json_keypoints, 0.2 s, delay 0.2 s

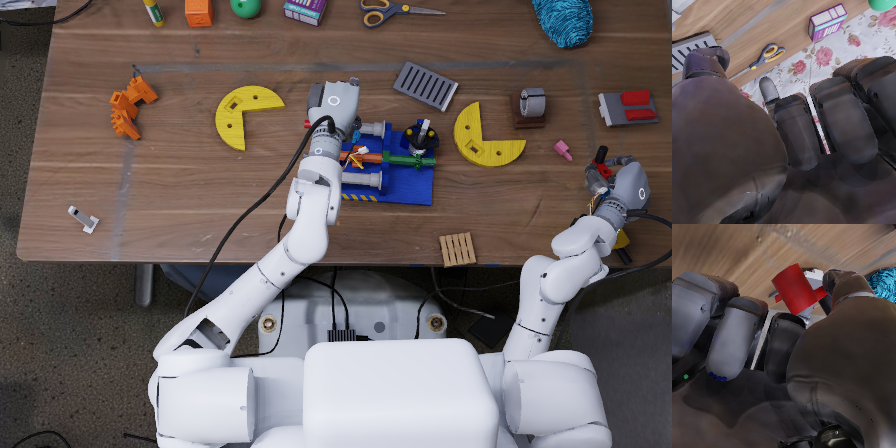R 448 -479 131, 58 10 -81, -13 99 4, 14, tips -53 -157 226, -52 -177 227, -25 -142 130, -7 -151 124, 12 -154 121. L 563 7 177, 42 -7 -90, 90 15 41, 35, tips -55 143 227, -55 188 228, -20 146 129, -1 148 123, 18 153 118. Camera -14 54 1279, 29 -1 -96, -2 -100 0
{"right": {"points": [378.9, -491.8, 228.0, 450.3, -495.9, 130.2, 445.9, -462.4, 131.4], "thumb": [-53.0, -156.9, 226.4], "index": [-52.4, -177.3, 226.6], "middle": [-25.3, -141.9, 130.5], "ring": [-7.0, -150.5, 123.6], "little": [12.2, -154.5, 120.9]}, "left": {"points": [512.5, 15.1, 285.5, 587.9, 11.1, 188.2, 538.2, 2.5, 165.7], "thumb": [-54.6, 142.9, 227.4], "index": [-55.2, 187.7, 227.6], "middle": [-20.4, 145.6, 129.1], "ring": [-1.0, 148.5, 123.3], "little": [18.1, 153.2, 118.4]}}

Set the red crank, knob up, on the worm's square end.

{"right": {"points": [388.5, -447.4, 231.5, 464.2, -437.9, 138.3, 460.2, -418.3, 139.2]}, "left": {"points": [512.6, 15.1, 285.5, 588.8, 11.3, 188.6, 537.5, 2.5, 165.3], "thumb": [-54.4, 143.7, 227.2], "index": [-55.2, 187.6, 227.6]}}
